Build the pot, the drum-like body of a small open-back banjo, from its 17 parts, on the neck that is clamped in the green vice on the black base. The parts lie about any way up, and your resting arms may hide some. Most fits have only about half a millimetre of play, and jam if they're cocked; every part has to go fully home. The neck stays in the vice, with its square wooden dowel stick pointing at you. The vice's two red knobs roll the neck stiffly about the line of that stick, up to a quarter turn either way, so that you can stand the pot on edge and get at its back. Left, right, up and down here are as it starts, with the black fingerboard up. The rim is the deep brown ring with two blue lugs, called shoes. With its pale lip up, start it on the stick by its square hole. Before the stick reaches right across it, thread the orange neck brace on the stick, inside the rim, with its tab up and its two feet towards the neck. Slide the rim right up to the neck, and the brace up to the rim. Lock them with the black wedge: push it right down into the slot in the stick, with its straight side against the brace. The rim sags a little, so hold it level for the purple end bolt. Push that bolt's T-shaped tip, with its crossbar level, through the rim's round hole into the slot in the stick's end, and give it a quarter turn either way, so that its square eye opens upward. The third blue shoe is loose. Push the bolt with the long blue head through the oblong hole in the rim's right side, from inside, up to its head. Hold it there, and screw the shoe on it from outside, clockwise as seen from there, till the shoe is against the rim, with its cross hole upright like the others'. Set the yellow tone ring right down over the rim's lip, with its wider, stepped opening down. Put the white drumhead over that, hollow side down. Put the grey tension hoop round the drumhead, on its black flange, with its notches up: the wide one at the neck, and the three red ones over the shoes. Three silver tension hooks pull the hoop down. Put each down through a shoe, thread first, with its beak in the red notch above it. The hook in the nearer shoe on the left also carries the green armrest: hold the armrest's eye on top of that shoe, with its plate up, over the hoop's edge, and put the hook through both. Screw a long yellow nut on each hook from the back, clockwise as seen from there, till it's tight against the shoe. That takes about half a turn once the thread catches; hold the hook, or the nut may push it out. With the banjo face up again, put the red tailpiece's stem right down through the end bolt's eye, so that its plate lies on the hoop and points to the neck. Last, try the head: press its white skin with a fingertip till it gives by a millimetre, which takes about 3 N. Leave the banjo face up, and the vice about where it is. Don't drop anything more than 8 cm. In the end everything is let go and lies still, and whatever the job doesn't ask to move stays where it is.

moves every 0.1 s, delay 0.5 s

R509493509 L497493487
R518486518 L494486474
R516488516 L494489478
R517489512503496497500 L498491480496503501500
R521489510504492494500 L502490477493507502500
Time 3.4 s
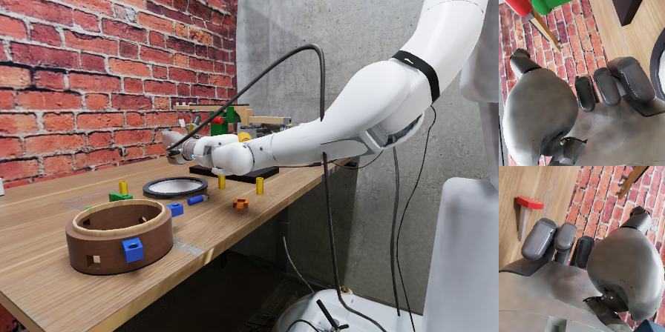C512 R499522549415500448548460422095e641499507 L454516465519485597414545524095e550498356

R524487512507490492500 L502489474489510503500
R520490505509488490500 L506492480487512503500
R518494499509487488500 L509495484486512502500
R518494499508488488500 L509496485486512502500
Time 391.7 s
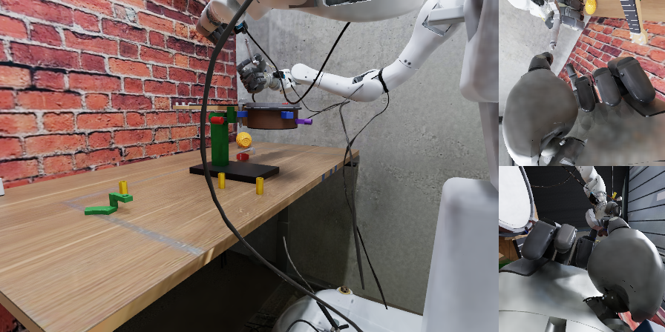C512 R502463489518469407577445533010e612482519 L492447473547539579415498552030e533464330

L508505506
L506504505
L504505506
L506505507
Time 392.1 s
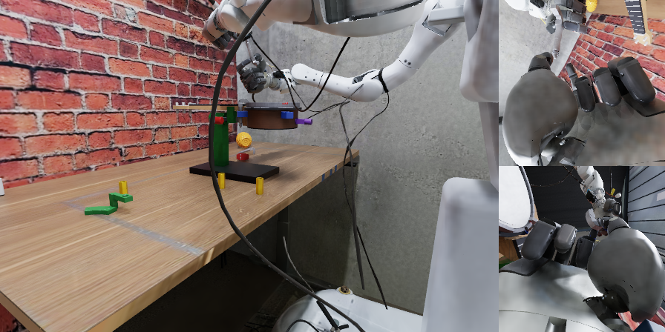C512 R502463489518469407577445533010e611482519 L496451477546538580414496552030e534467332

L506504507
L505504507
L505504507
L504503505
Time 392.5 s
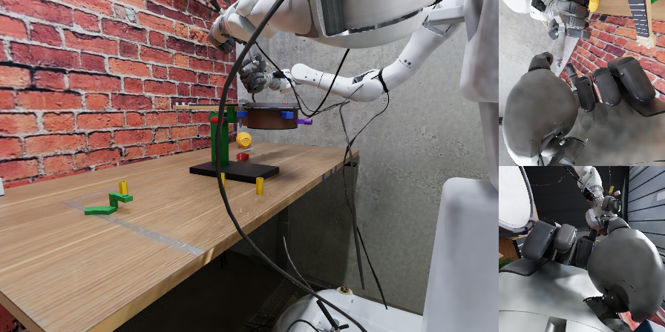C512 R502463489518469407577445533010e611482519 L498452479546537581414495551030e534469333

L503501502
hold
hold
hold
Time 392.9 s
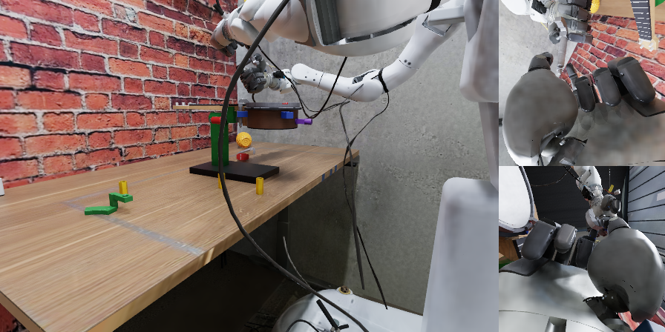C512 R502463489518469407577445533010e611482519 L499454482546537581414495551030e533471335

hold
L500501500500500500469
L500501500500500500469
L500501500500500500494
L500501500500500500494
L500501500500500500494
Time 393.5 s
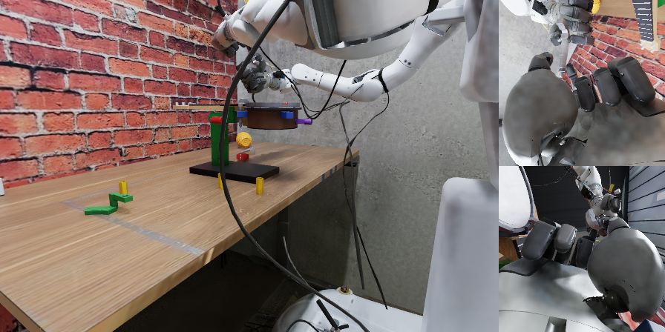C512 R502463489518469407577445533010e611482519 L500454483546537581414495551030e533471335

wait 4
R500500500500501500526
R500500500500501500526
R501500500500500500518
hold
hold
hold
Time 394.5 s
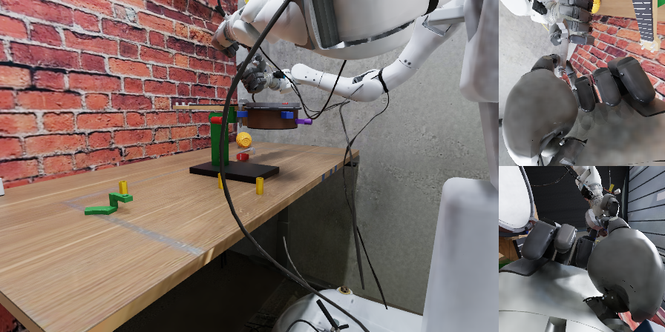C512 R502463489517469407577445533011e612482519 L500454483546537581414495551009e533471335

hold
hold
hold
hold
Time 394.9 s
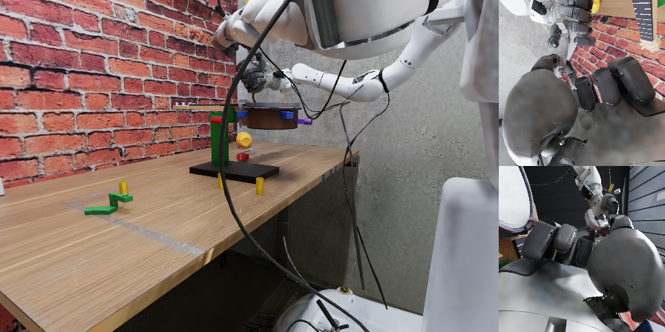C512 R502463489517469407577445533030e612482519 L500454483546537581414495551009e533471335

hold
R498503509
R497506517
R496506519
R497503511
R497502508
R498502508e499491508
R497502509e499490508
R497504508
R498503507
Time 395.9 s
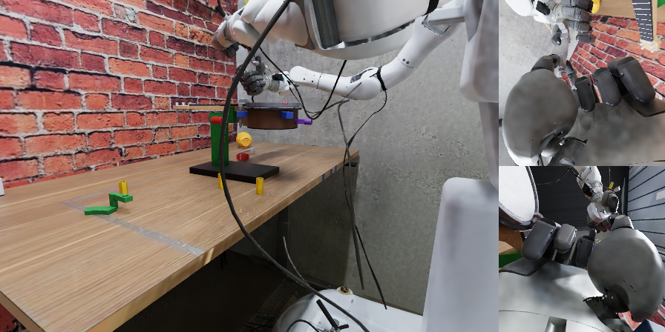C512 R501465495517468407577445533030e610479520 L500454483546537581414495551009e533471335

R498502507
R498502507
R498501504
Re501494505
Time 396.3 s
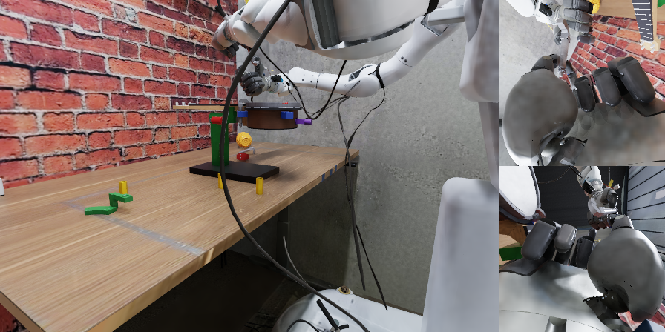C512 R500466498517468407577445533030e609477522 L500454483546537581414495551009e533471335

Re502495505
R499503500
hold
hold
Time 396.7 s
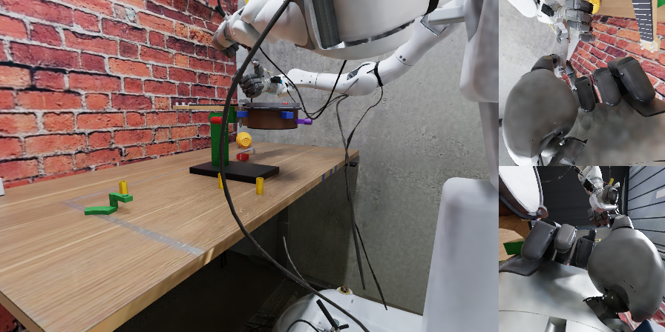C512 R500467501517469407577445533030e608475523 L500454483546537581414495551009e533471335

hold
hold
R502496500503502507500
R504492501505504513500
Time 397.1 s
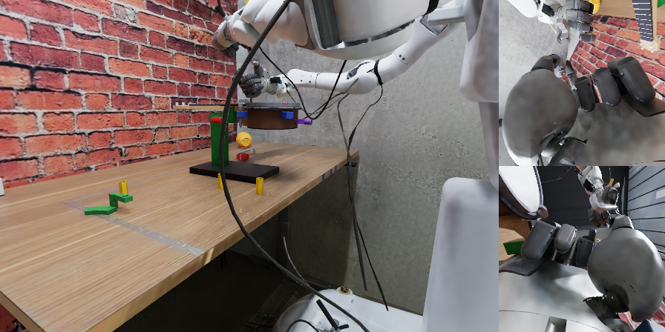C512 R500467500517468407577445533030e608474524 L500454483546537581414495551009e533471335

R506491501506506516500
R506492501507506516500
R507492501507506516500
R507491501507506516500
R508491501506507516500
R508491501506507516500e515508500
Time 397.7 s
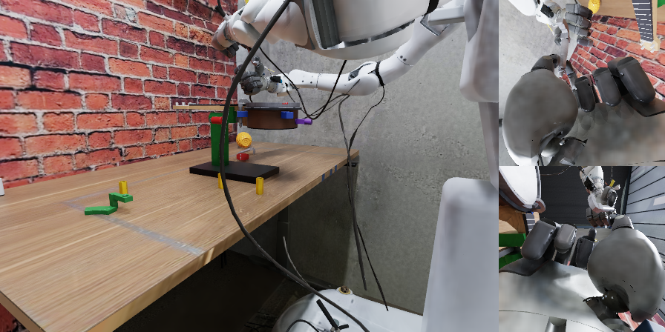C512 R500464501517475405584453527030e610476524 L500454483546537581414495551009e533471335

R509491500506507516500e515507500
R509493499507507515500
R509493499506508515500
R509491501505509516500
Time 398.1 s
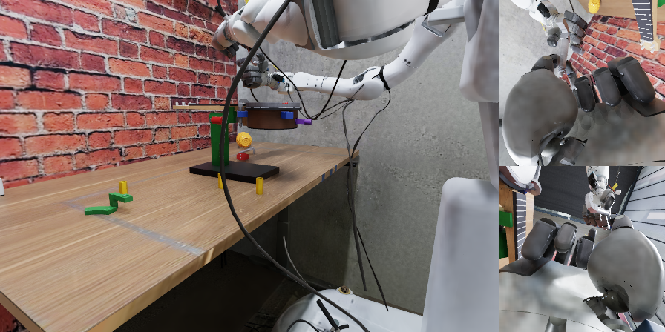C512 R502461501513488401595472516030e615480522 L500454483546537581414495551009e533471335

R510490500505509516500
R510490499505509515500
R511489500504509515500
R511489499503510515500
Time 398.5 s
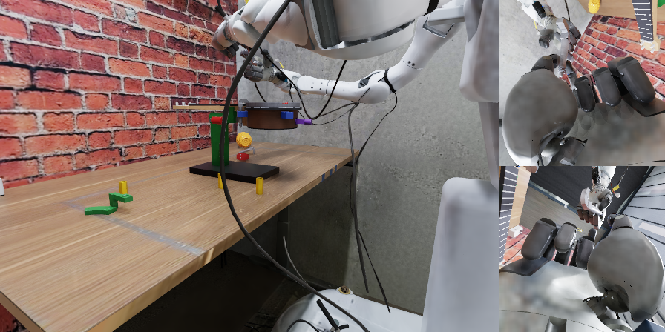C512 R505457502503499400600493504030e619483521 L500454483546537581414495551009e533471335

R511489499502510515500
R513489498502510515500
R512488497501511515500
R512488495500511516500
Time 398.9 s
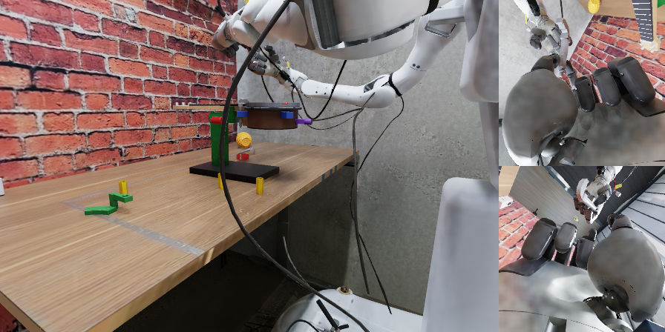C512 R509452502490506401598516491030e623488519 L500454483546537581414495551009e533471335

R507493491499506510500
R502497491499502504500
R500498491500501502500
R499498492
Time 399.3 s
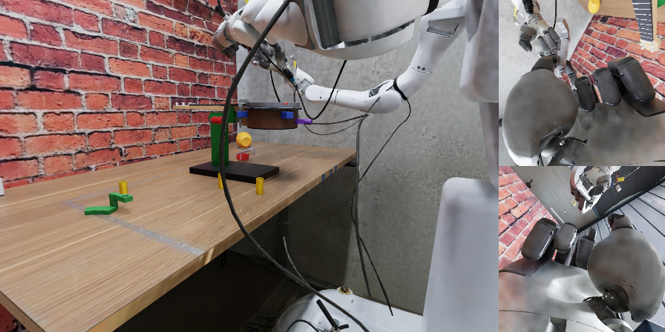C512 R513447502474506404590537478030e627492514 L500454483546537581414495551009e533471335

R499499491499501502500
R499499491
R499499491500501501500
R500499495
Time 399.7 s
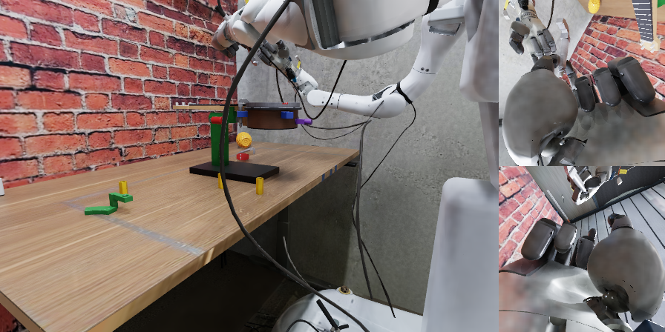C512 R514445499465502406583547470030e628496509 L500454483546537581414495551009e533471335

R500500498
hold
hold
L500500501499502493494
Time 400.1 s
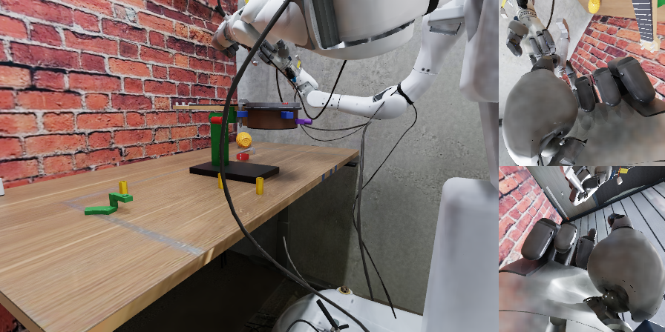C512 R514444496464501407582549469030e628497508 L500454483546537581414495551009e533471335

L500501501499504485494
L497499501499504483494
L496497500500504483494
L497497500500504483494
L497498500500504483494
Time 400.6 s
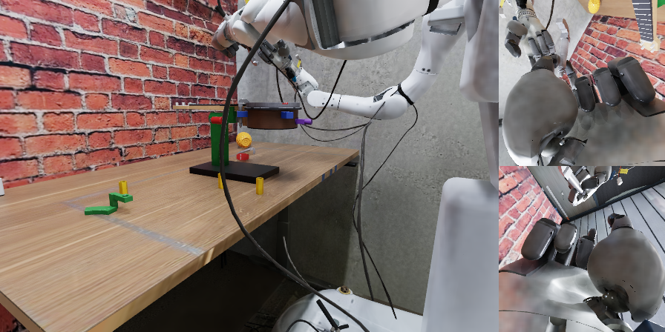C512 R514444495463501407581549469030e628497507 L500454483547536580414497552009e533471336

L497498500500504483494
L497498500500504483494
L497498500499503483494
L497497500499503483494
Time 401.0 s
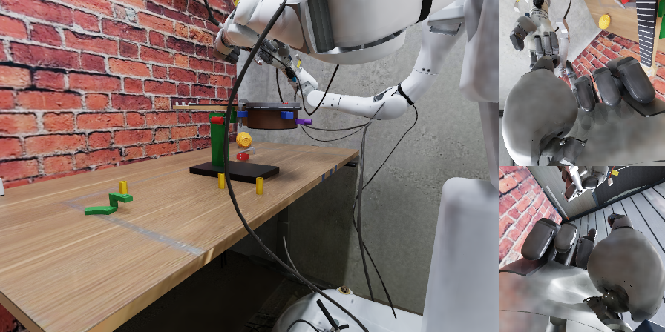C512 R514444495463501407581549469030e628497507 L501455483560524576420518557009e532472338

L498497500500504483494
L498497500501504483494
L498498500500504483494
L498498500500504483494
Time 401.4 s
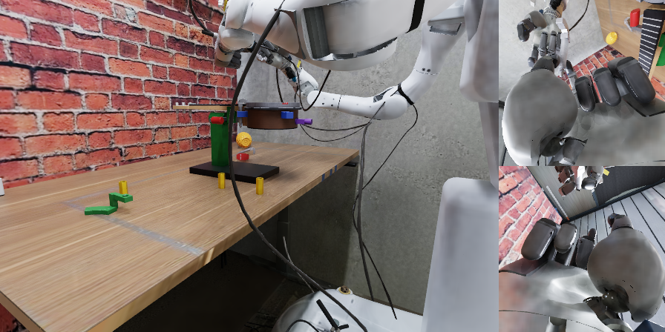C512 R514444495463501407581549469030e628497507 L500455483569508572431538562009e531474340

L497497500500504483494
L498498499500504483494
L498498499500504483494
L499498500500504482494
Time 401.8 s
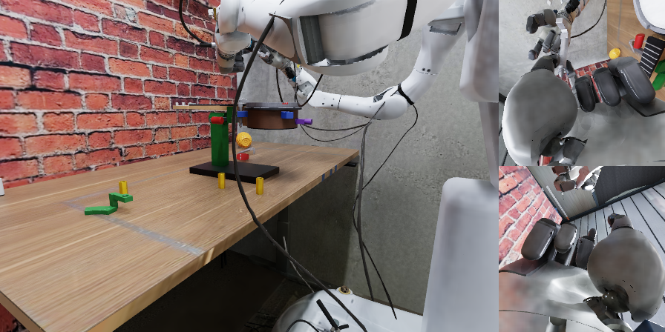C512 R514444495463501407581549469030e628497507 L500455483573490568447554565009e530475343

L499498500501504482494
L499499500501504483494
L499499499500504483494
L500499500500504482494
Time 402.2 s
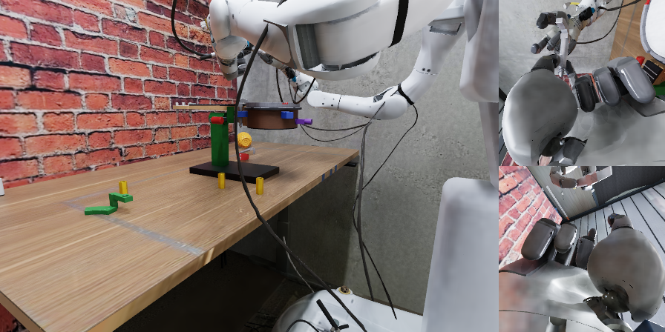C512 R514444495463501407581549469030e628497507 L500455482572470563469566568009e529476346

L499499500500504483494
L500500500500505483494
L500499500501505483494
L501499501501505482494
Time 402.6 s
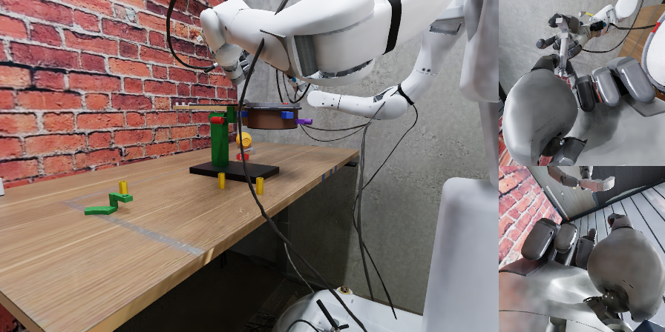C512 R514444495463501407581549469030e628497507 L500455482566454559488571570009e529478348

L501500501500505482494
L501500501500505483494
L501500500501505483494
L502500501501505483494
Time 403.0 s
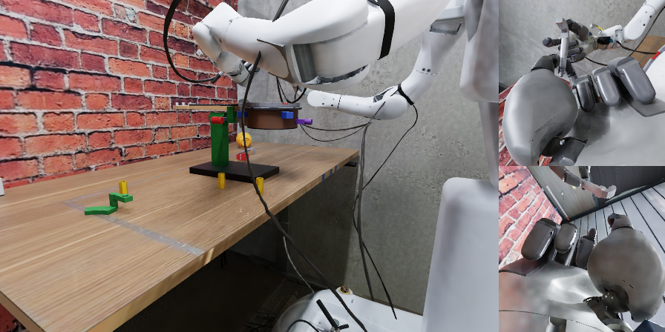C512 R514444495463501407581549469030e628497507 L500455482556438554511571570009e529479351

L502500501501506483494
L502500501501506483494
L502500501501506483494
L503500501501506483494e496497502
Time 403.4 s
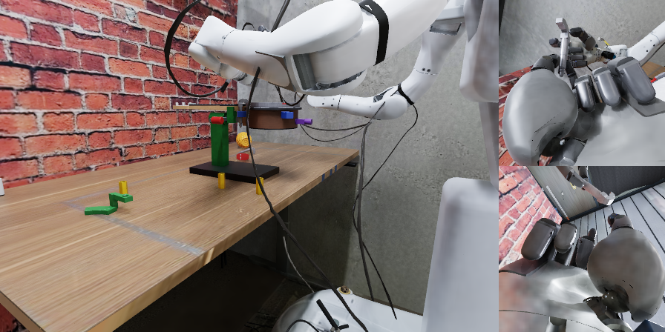C512 R514444495463501407581549469030e628497507 L501454482542424550533564569009e529480354

L502500501500504490494e496495500
L501502501499501497494
hold
hold
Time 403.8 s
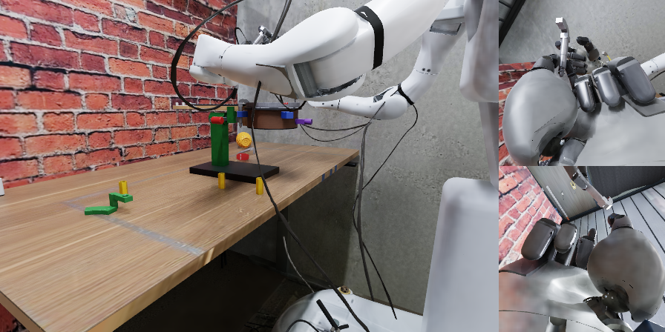C512 R514444495463501407581549469030e628497507 L501454481526415545553552567009e529482356

hold
hold
R498501491497500501500
R495502482494499501500
